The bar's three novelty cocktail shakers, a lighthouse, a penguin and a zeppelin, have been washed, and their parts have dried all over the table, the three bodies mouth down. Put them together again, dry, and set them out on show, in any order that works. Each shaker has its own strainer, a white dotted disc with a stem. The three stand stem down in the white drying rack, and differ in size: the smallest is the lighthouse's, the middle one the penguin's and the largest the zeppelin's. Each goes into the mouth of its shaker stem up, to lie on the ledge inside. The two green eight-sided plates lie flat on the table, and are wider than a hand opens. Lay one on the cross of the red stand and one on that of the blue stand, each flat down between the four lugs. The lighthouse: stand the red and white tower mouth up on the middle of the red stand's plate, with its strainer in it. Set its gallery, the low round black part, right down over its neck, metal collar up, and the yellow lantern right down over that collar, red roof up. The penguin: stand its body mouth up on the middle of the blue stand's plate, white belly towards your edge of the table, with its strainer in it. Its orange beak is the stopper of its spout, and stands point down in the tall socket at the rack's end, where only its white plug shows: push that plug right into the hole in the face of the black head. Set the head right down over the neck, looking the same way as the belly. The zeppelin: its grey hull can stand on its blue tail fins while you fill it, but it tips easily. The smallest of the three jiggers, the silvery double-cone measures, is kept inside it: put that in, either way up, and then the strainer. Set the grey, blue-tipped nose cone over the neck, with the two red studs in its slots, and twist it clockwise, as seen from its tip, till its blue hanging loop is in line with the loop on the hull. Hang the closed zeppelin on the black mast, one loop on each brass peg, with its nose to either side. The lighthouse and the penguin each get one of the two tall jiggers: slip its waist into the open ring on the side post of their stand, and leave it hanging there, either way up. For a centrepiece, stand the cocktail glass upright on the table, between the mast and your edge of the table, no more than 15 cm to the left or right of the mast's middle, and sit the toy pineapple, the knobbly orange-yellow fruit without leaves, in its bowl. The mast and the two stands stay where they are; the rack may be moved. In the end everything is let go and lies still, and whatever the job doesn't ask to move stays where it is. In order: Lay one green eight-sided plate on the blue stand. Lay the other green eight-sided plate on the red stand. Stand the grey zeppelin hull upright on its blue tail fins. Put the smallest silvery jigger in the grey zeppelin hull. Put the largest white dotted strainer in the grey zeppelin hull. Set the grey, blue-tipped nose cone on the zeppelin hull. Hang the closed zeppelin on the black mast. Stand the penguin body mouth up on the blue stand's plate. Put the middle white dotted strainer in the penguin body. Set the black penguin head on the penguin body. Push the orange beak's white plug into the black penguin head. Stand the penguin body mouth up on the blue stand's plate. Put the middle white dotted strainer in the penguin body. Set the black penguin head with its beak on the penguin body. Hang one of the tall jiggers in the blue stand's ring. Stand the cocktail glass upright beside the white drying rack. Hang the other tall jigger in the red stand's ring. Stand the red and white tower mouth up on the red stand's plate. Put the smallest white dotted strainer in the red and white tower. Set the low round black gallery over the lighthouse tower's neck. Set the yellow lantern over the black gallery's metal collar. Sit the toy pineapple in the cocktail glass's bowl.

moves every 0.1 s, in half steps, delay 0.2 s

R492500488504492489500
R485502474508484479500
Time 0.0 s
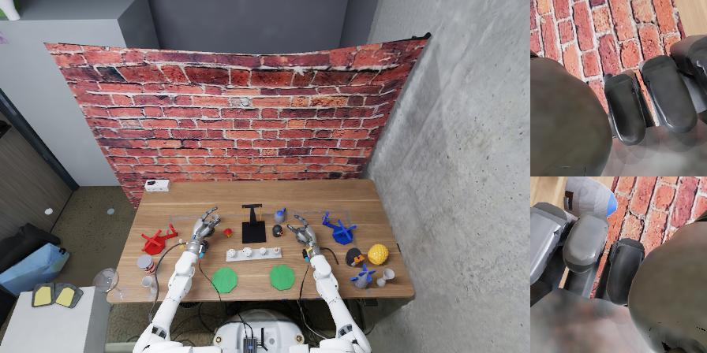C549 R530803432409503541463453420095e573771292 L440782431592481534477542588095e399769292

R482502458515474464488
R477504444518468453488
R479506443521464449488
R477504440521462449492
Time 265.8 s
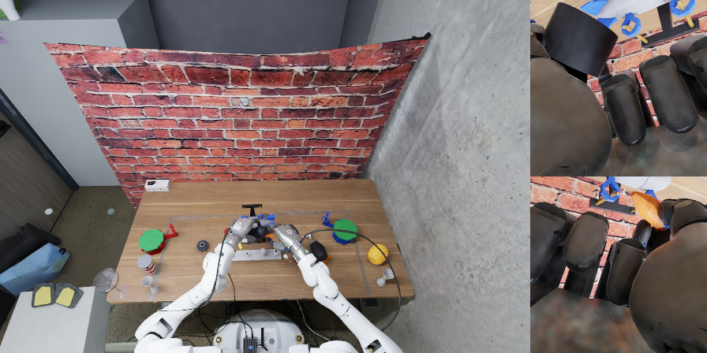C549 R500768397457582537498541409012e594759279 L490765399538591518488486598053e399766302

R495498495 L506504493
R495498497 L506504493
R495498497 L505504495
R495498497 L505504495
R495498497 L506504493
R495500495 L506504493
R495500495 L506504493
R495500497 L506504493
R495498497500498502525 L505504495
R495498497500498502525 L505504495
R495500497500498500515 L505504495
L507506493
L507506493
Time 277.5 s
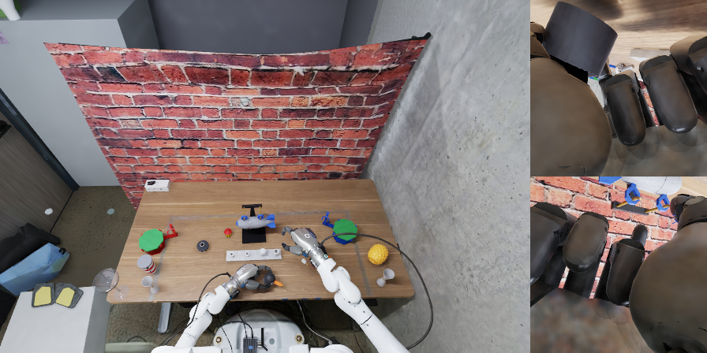C549 R517765391456582537498541409030e603750266 L500822368574567490516497599053e411778264

L500512498498498500490
L502510498
L502506498
L502506498
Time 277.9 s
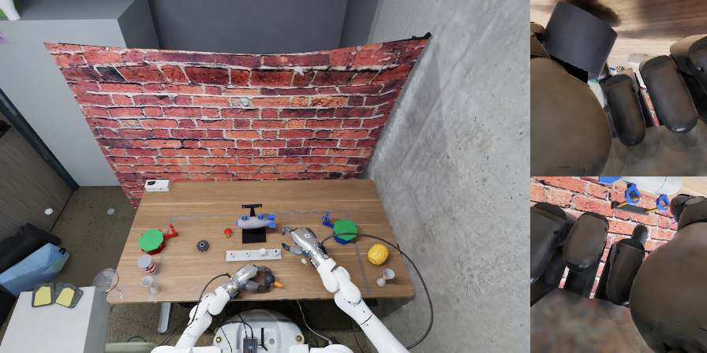C549 R517765391456582537498541409030e603750266 L500824368574567490515497599053e411778264

L502506498
L504504499500500498529
L504502499500500500529
L502502498500500500523
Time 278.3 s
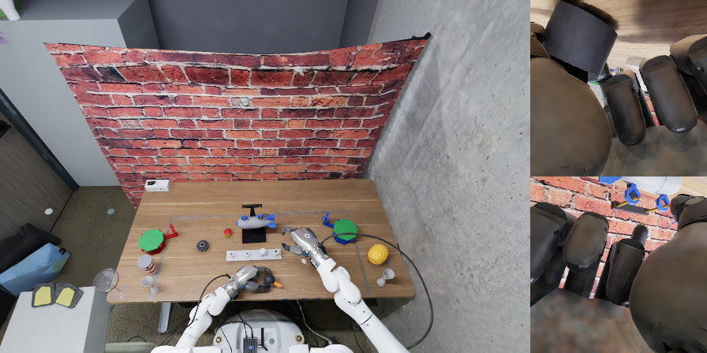C549 R517765391456582537498541409030e603750266 L500825368574566491515497599054e411778264

hold
hold
hold
hold
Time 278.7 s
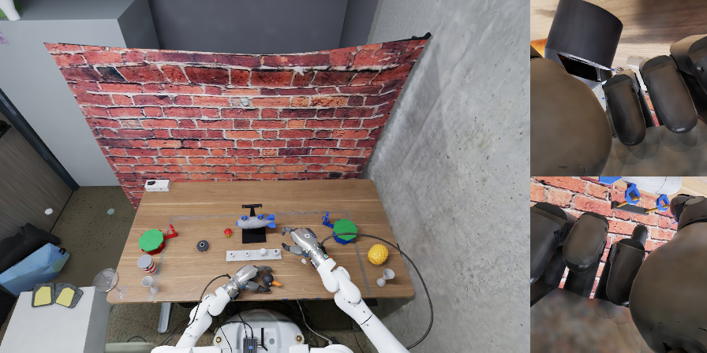C549 R517765391456582537498541409031e602750266 L500825368574566491515497599076e411778264

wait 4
R498476500496496511500 L491494502
R496452499491494525500 L483486503
R502412509490494537507 L466472505
R503388513489492543507 L454464505
R506376522486496546508 L457458512504502503500
R505376526482500547506 L466456516507504506500
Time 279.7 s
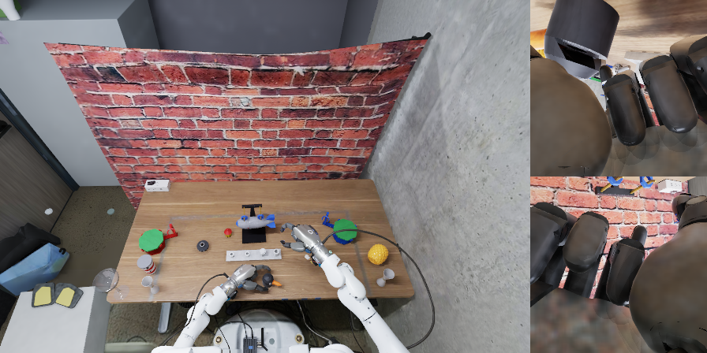C549 R516751391435571526495531405036e601752269 L495820368574566490515497599076e409777264

R498384540474506546511 L482442529517512508500
R487388553468508545509 L492432539527516510500
R481426565462516535513 L499426547532518513500
R480462578456524526510 L505428546534520515500
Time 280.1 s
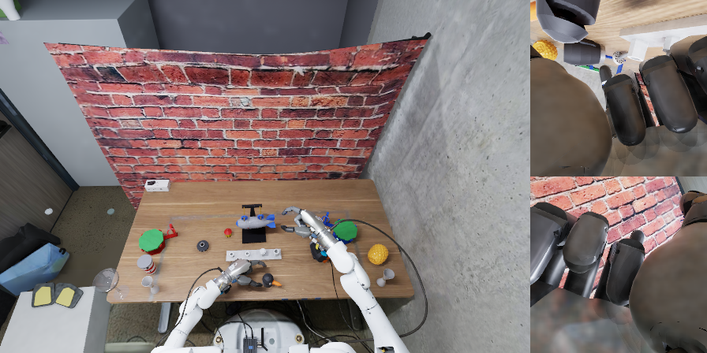C549 R516730398415549517485507401048e597756279 L491810372571570492523489597076e404775268

R490516569452526515515 L507426546534520515500
R504550562454526507511 L509428545534520515500
R519580545453524503513 L508430542534520515500
R527592530453522499509 L506430542533518517500
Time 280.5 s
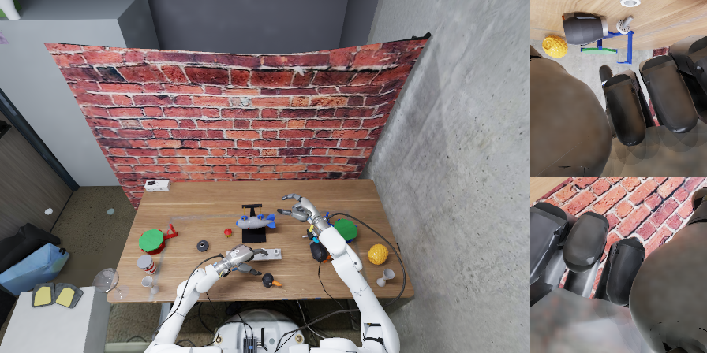C549 R516732411412544518469474409065e592757295 L493798380563577499536472589076e401773279

R534598513458520497511 L505428544533516517500
R535598501460518498507 L506426542533518517500
R542596492462518494507e530466512 L506426540533518517500
R552590494467518491505 L502426541533516519500
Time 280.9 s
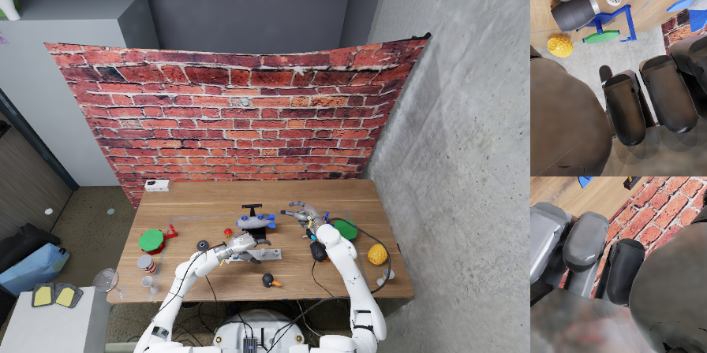C549 R523754416415551516454445431081e587756305 L495783388554584511553457573077e399768294

R572592496470522488500 L502424539535514519500
R575596493470522486500 L500424539535514519500
R576594489473518484500e531462500 L501422537533514519500e486446567
R578592487475518483500e526466501 L500420539532514521500e488442567
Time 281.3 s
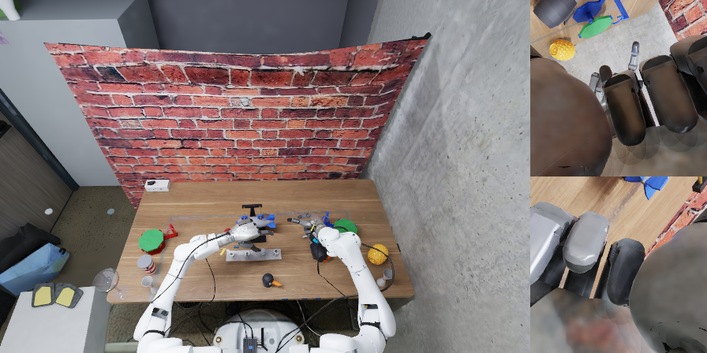C549 R535773414421559515442435452085e592750306 L496769395544586525566450556077e397761308

R581590484477516481500 L499422536534512523500
R577588481477514481500 L499420536534512521500
R575588472478512479500 L498434528527510518500
R572588466478508477500 L498446522520506512500
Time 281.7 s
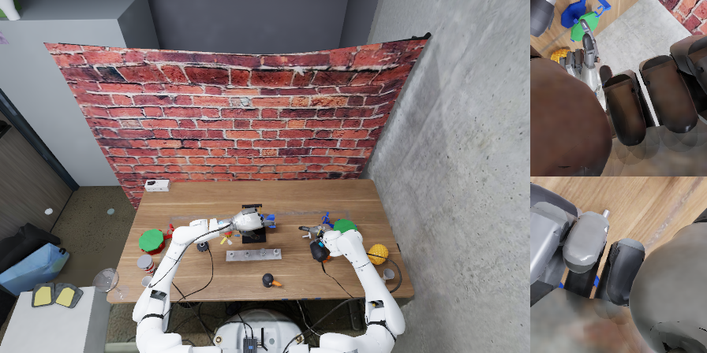C549 R551791411431571514429437470085e597745306 L496754402535584541578450537077e397751319

R568588455477504475500e518472500 L498474512511502508500
R564588448477500475500 L497490505
R550568457482500480500
R536550464485500485500
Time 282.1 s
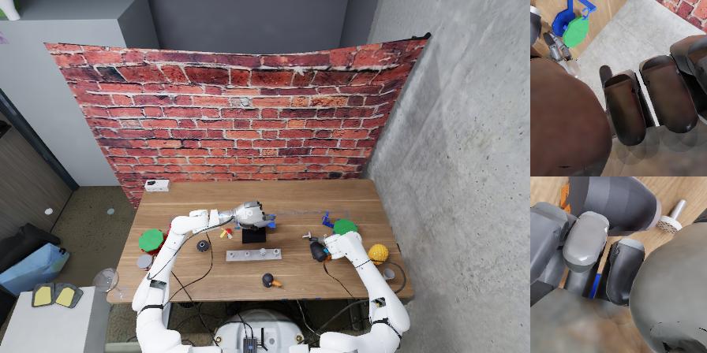C549 R565808403444583504418446482085e599741306 L496748405531582547582451531077e397746325

R518524481491498492500e507482506
R507508493e505486503
hold
hold
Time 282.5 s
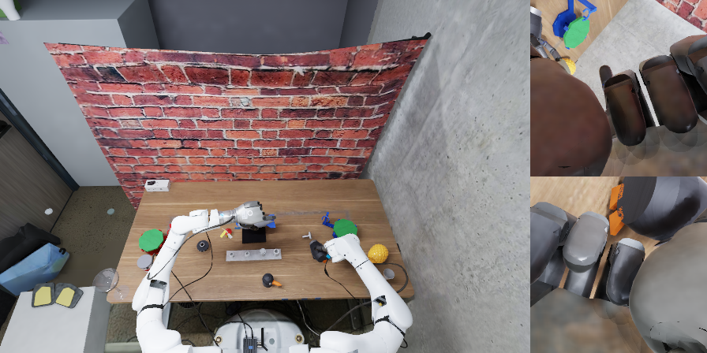C549 R570814399450587498414450485085e600739307 L496748405531582547582451531077e397745325

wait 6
R490512500499502504500
R482526500498502508500
R482532498497502505500
R487530495e505486505
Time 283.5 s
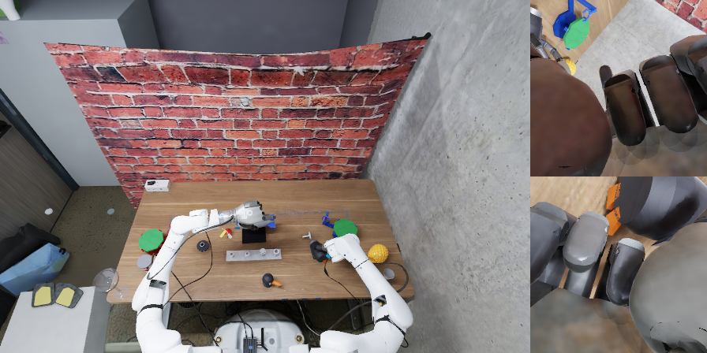C549 R568816399448585499416448485085e600738307 L495748405531582548582452531077e397745325

R489520496e511476506
R500512498
R500504500500500500460
R498502500500500500460
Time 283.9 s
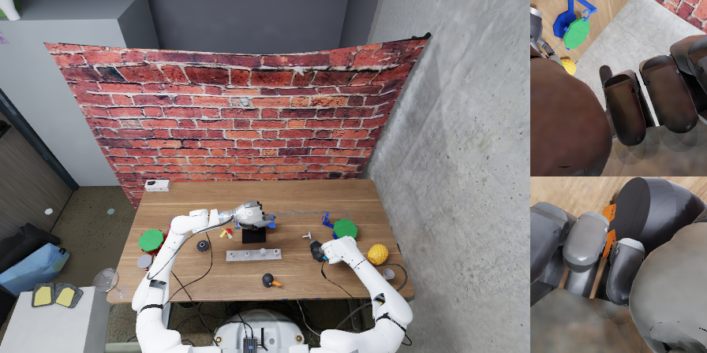C549 R566820399447585498416448487085e600737308 L495748405531582548582452531077e397745325

R500502500500500500460
R500502498500500500460
R500502498500500500460
R500494498
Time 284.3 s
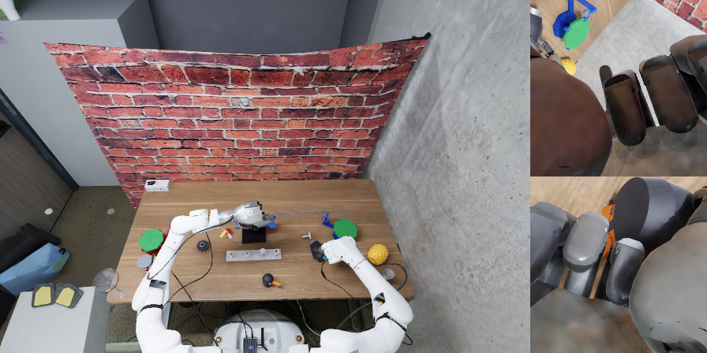C549 R566820399447585498416448486065e600737308 L495748405531582548582452531077e397745325

R500488498
R500478500e513468507
R501468504e517458508
R505464507
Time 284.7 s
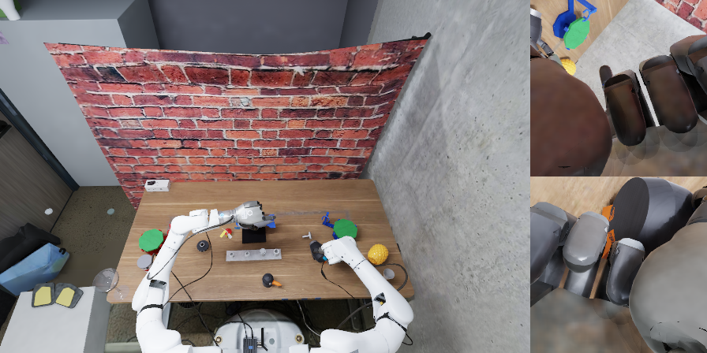C549 R565819398447584497416447487065e601735308 L495748405531582548582452531077e397745325

R503464507
R500478502
R501490504e506484501
R501496504e504486503
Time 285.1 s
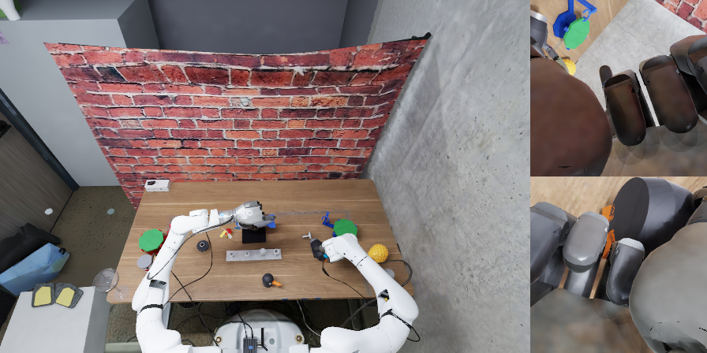C549 R565814398447585498416448487065e603731309 L495748405531582548582452531077e397745325

R502496502
R500496502
hold
hold
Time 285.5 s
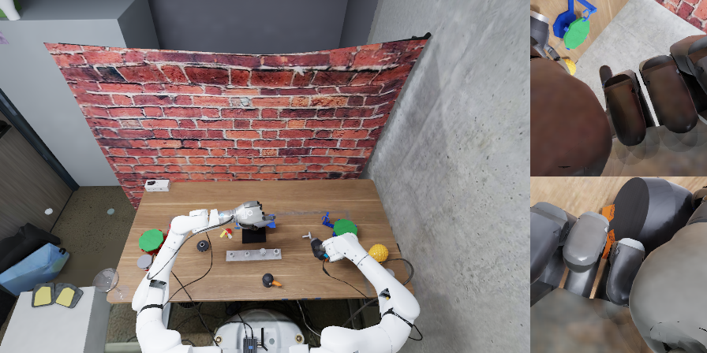C549 R566813399447585498416448486065e603729310 L495748405531582548582452531077e396745325

hold
R483492503502500509490 L490480500497498493500
R468486506503502517490 L478460498494494489500
R446472515505504527490 L453452492489490482506
R430460522507504536490 L436456483485486474506
R418444524507500536490e506484499 L418482483486482471508
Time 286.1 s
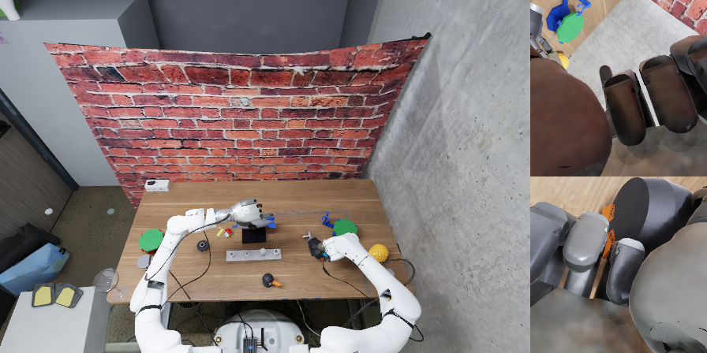C549 R559810400438578500422438487065e604728309 L491741403536582545577446535079e393746321

R414438521507498534490e503486505 L412506482490480469506
R408432520508494530490 L409532475495480473506
R407432514507492526490 L408546469501482476500
R400430508506490522490 L423572466502488480500
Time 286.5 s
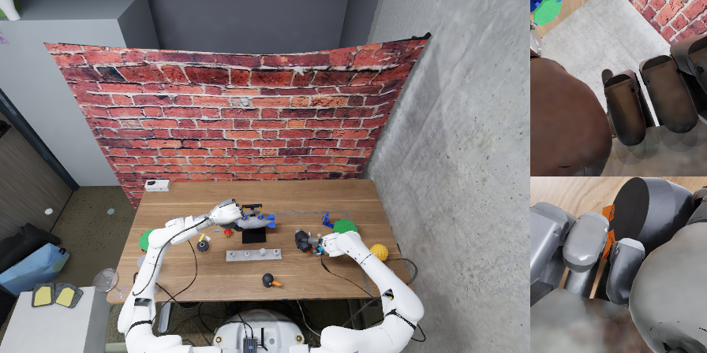C549 R541799404420560502440422483065e604727309 L475739400548575545559434547088e386753306

R397430505504488521490 L440592465501492484500
R394436501504486521490 L465586472497494487500
R393444494502484519490 L477570481496494491500
R389450485501482516490 L489536492
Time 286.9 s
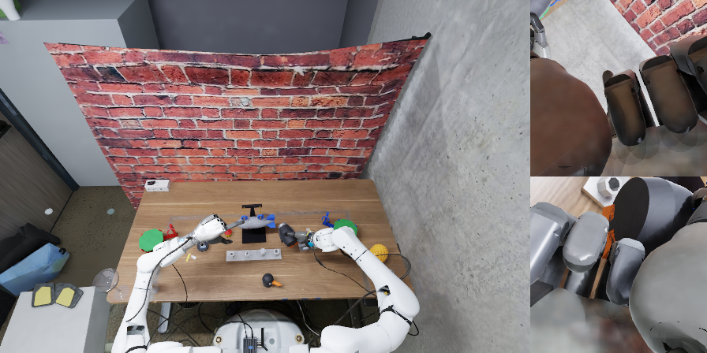C549 R521786405412547497455414476065e601728314 L463754393553569550548428549089e385761289

R388454481501482516490 L496514497e495498493
R389456473502480513490 Le494494499
R390454467502478511490
R394452460507472504490
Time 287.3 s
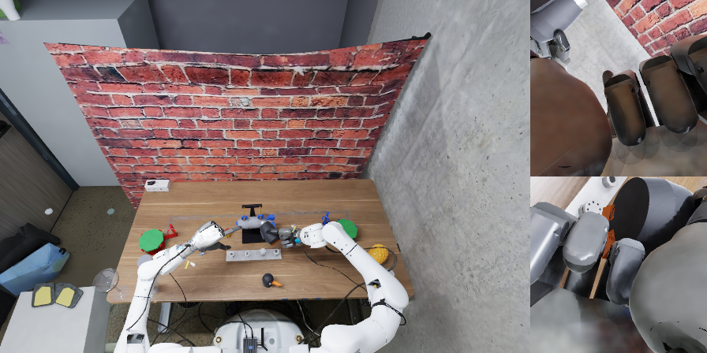C549 R499776401408537487468410471065e595730321 L461758392553568550546427550089e385763284

R401452455511470496490
R418458461515468487490
R433464468516470481490e462446556
R457472483516478483490e475440544
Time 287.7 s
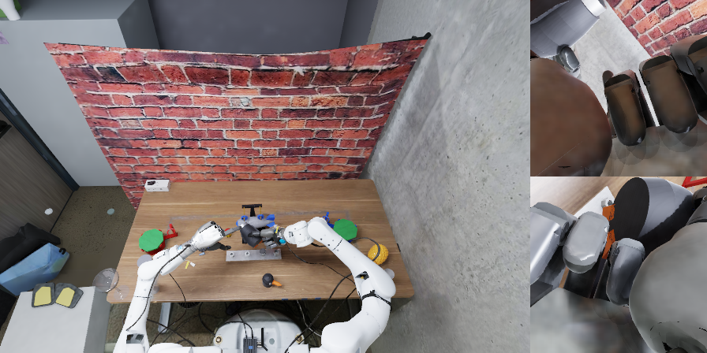C549 R480768393413540471473413460065e588728329 L461758392553568550546427551089e385762284

R473478490513484486490
R488490498508492491490
R494498499e496484507
hold
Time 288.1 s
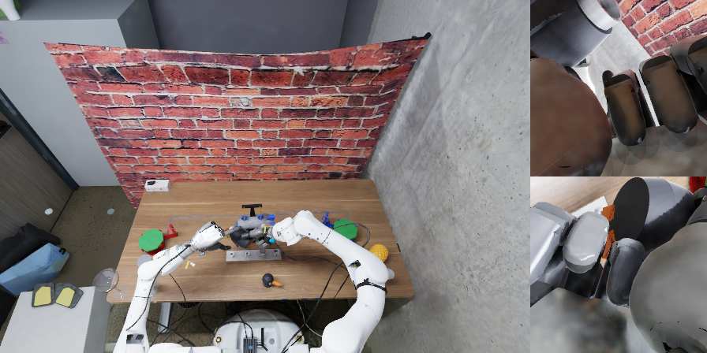C549 R473763390421551465471419449065e583721335 L462758392553568550546427551089e385762284

hold
hold
hold
hold
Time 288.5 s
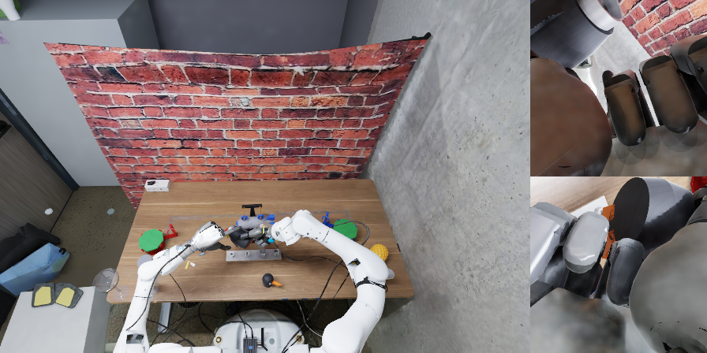C549 R473764390422551465470419449065e583720336 L462758392553568550546427551089e385762284

L507508507500500502500
L511516515501500504500
L513516517
L508508510
L507506507
L506508509
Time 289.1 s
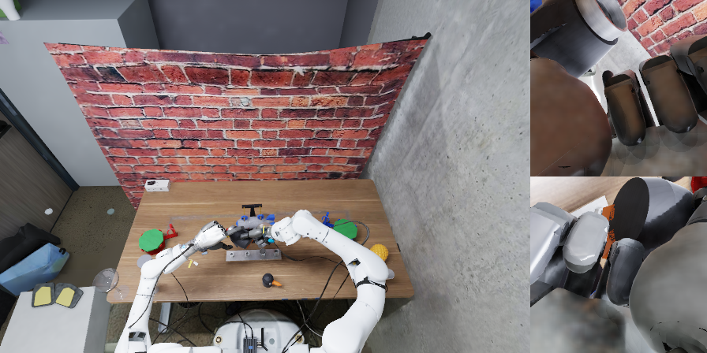C549 R473764390422551465470419449065e583720336 L464761394552569550548428550090e386763286

L506510509
L506510509
L506508509
L507506507
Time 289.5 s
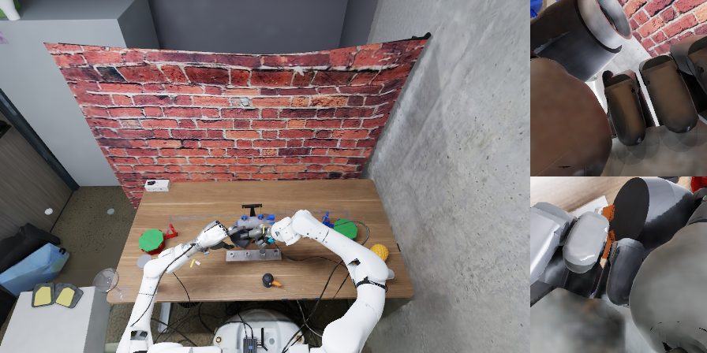C549 R473764390422551465470419449065e583720336 L465763396552569550548428550090e387763287

L503502505500500500460
L499500504500500500460
R499502496 L499498504500500500460
R499502496 L499498504500500500460
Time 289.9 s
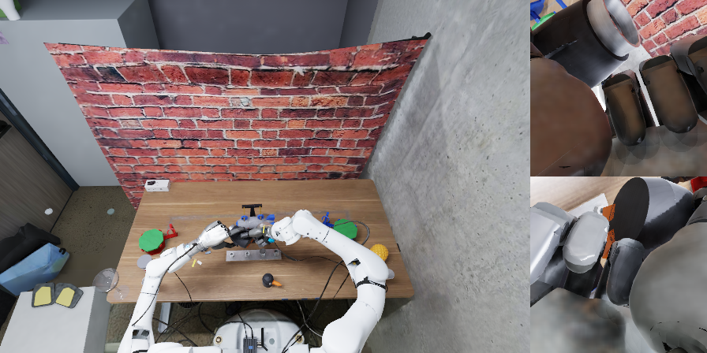C549 R473763391422552466470420449065e583719336 L466764396552569550548428550071e388764288

R499502496 L497496504500498500460
R499502496 L498498502
R499502496
R499502496
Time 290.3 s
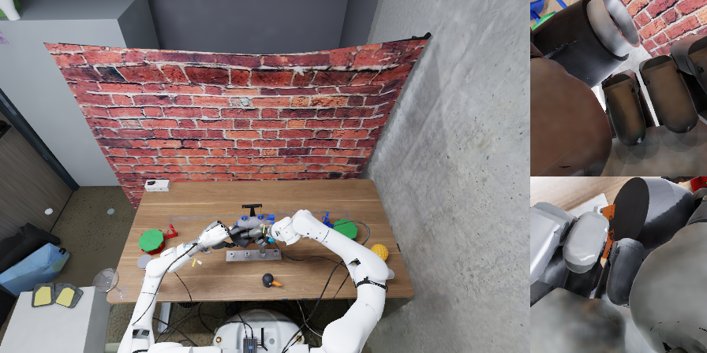C549 R473763391421551466470420449065e583719336 L466764396552569550548428550071e388764288

hold
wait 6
R500500498498498500527
R500502498498498500527
R498500498500500500520
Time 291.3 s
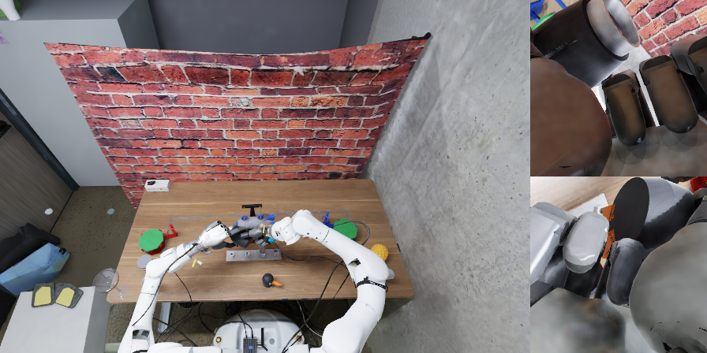C549 R473763391422551465470420449065e583719336 L466764396552569550548428551071e388764288

R503496513 L506502493
R504498509 L505504495
R505498507 L505502497
R503498507
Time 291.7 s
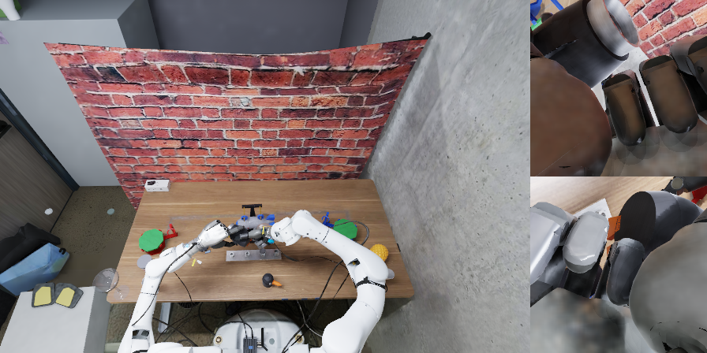C549 R473764390422551464470419449085e583720336 L466764397551569551547428551071e388764288

R501498504
R501498504
R512496502
R522492500
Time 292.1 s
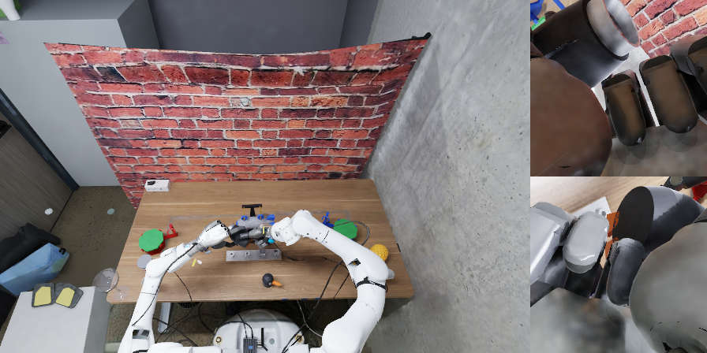C549 R473764390422551465470419449085e584719336 L466764397551569550548428551071e388764288

R540488496
R551484490e542466474
R556484497e547464469
R556484505504502501500
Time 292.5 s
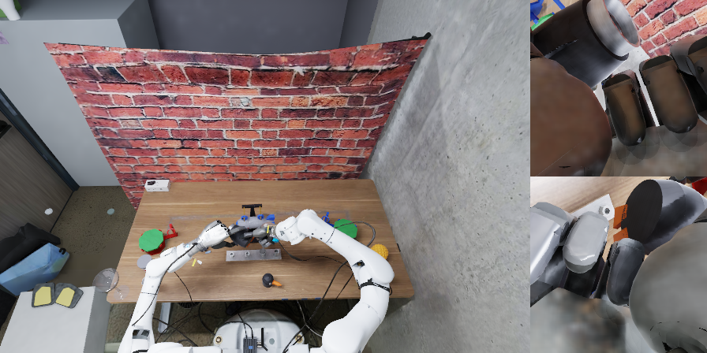C549 R480761389421550464471419450085e588718333 L466764397551569550548428551071e388764288

R538488526512512513500
R522492543518518522500
R512502543520520524495
R506506542520520524495
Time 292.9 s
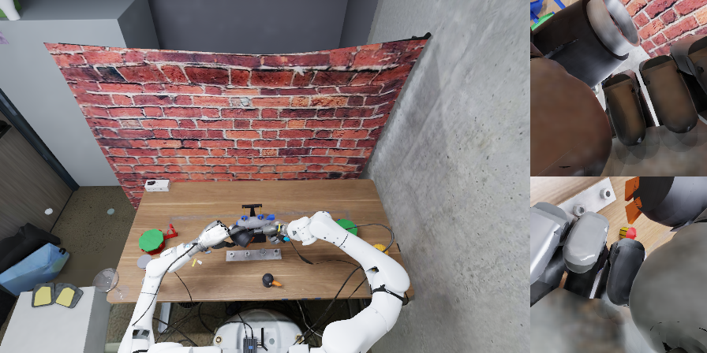C549 R488758396415546475473421445085e597716325 L466764397552569550547428551071e388764288

R505508538519518526500
R507508534519516526500
R514510529520518524500 L511502494488498489490
R517508526520518524500 L523506488476498479490
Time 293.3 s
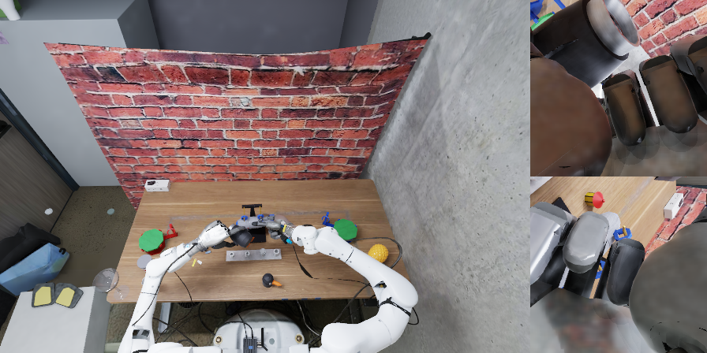C549 R490757406405532494479427435083e602724315 L466764397552569550547428551071e389765287

R523510515521518527494 L539516479458496465490
R529510510521518527494 L548520477444494454490
R533518497517516526500 L553524472438498453490
R537522489515516526500 L551526472436502454490
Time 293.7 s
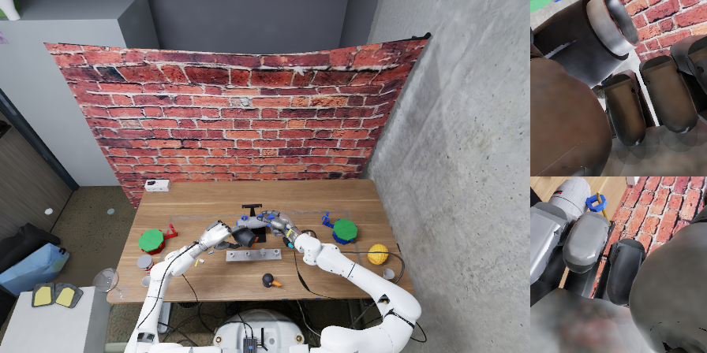C549 R494755412402516510482435426078e604730307 L471764395564567537532433567071e393768285

R546534477513518525500 L548526473435504456490
R546540466511518525500 L548526473435506456490
R551548451509518526493 L547524471437512457490
R556552444507518528493 L547520469437514459490
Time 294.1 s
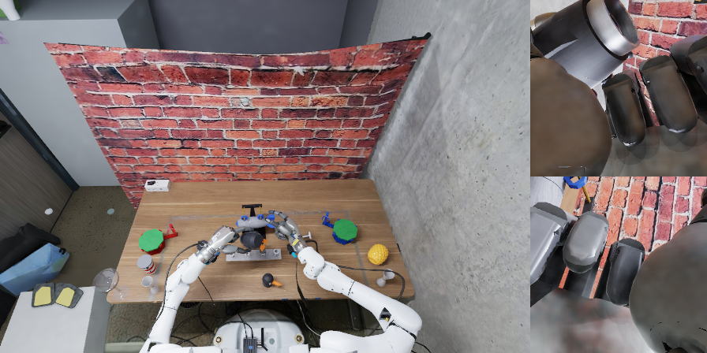C549 R503756409403492524484444419077e605738297 L481768390587549505513468594071e402774278

R560562426503518527500 L543522470437516461490
R560564414499516526500e495538425 L544520464437520459490
R545570401494512521500e497528424 L542518464439522459490
R536570393492508519500 L541520461439524459490
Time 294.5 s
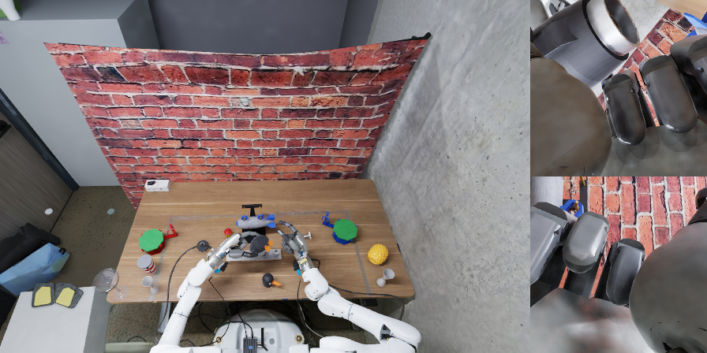C549 R515764396410472535485445418069e605744286 L490772384596516478521508598071e408777275

R514568391487500514500 L539516461439526459490
R498572389484494509500 L537516459439526459490e515504495
R475566393482488507500 L535514458441528459490e513504495
R460568398481486504500 L536516454441530459490
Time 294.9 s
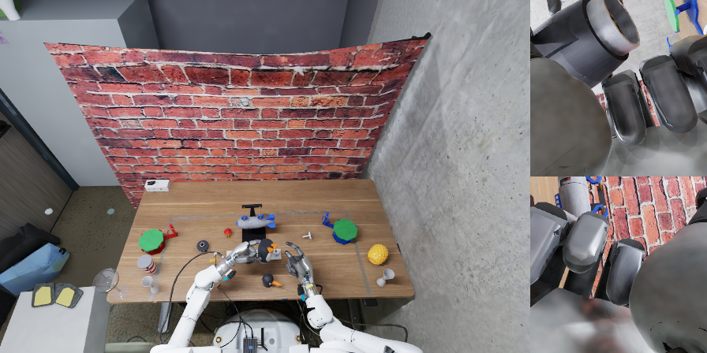C549 R519776376414465538490439421069e605747275 L497774377589473464544539581071e413778274

R461552419485488501500 L528510465453522468490
R467538440487490502500 L520506471466516475490
R482518470494494501500 L507504485484508487490
R492508488 L504504493496504497490
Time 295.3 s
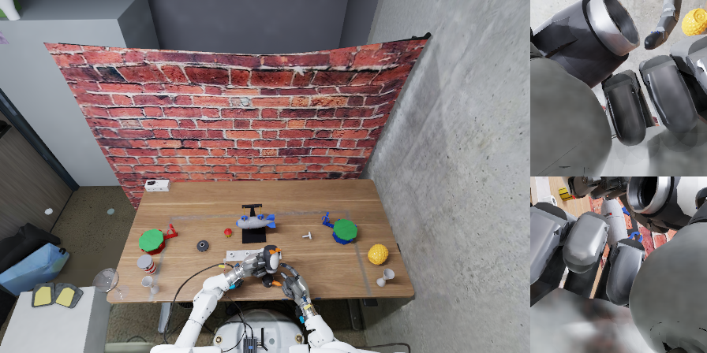C549 R513786360412468534497432427069e605747269 L503776370573441465567549556071e416779273

R496502497
R498502498
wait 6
R487498505499494504500
R478496510498490508500
R481494514500492508500
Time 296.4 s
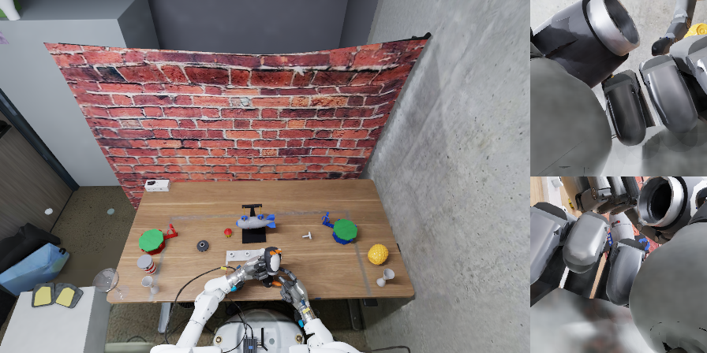C549 R511787359411468533499431428069e605747269 L503777369571440465568549554071e416779273

R490496510501496504500
R490496508
R488496508
R486492507
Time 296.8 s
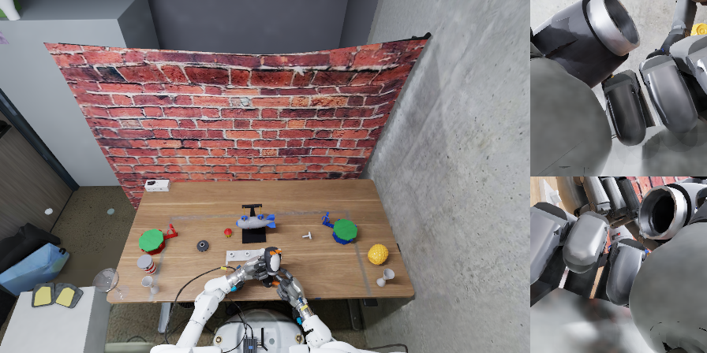C549 R508787360411464529505430428069e604748270 L503777369571440465568549554071e416779273

R486490507
R489490506
R491490506
R495492505500500500460
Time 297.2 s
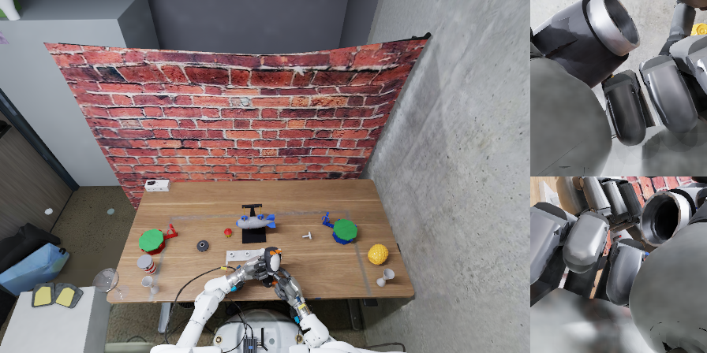C549 R505786361411464529505430429069e603749270 L503777369571440465568549554071e416779273

R497494504502500500460
R499494504502500500460
R501496504502500500460
R501496504502500500460
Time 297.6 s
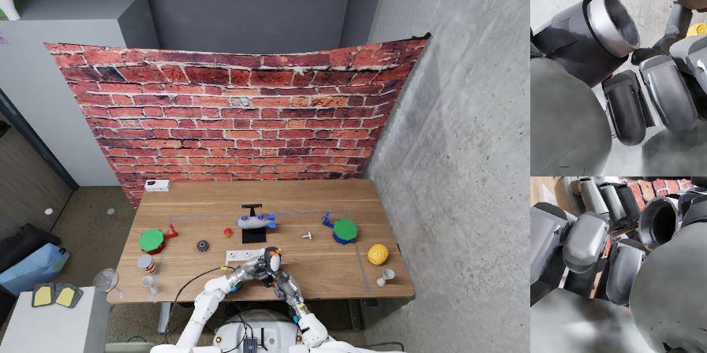C549 R504786361411464528505430429044e603750271 L503777369571440465568549554071e416779273

R501496504
R501496504
R502496502
R502496502
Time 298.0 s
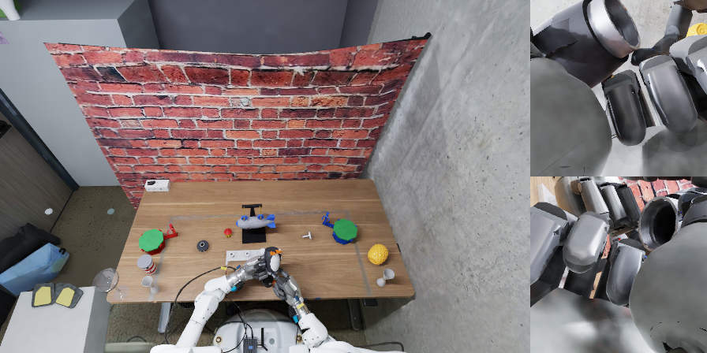C549 R504786361411464528505430428044e603750271 L503777369571440465568549554071e416779273

R502496502
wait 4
L500500500498500500528
L500500500498500500528
L500500500500500500520
R497506495
R497506495
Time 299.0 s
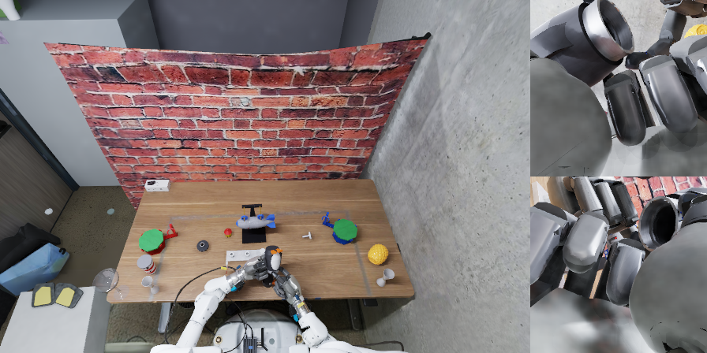C549 R505784362411463528505431428044e603750271 L503777369571439465569549554092e416779273

R497506495
R497506495
R498504498
hold
L491508504
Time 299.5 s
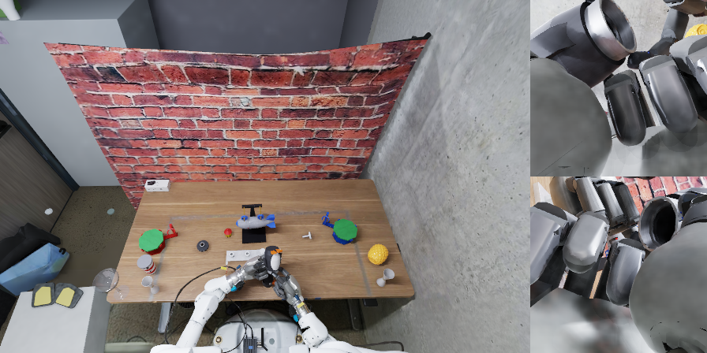C549 R505785362411464528505431428044e603750271 L503777369571439465568549554093e416779273

L484516509
L471526514
L461532519
L457534522
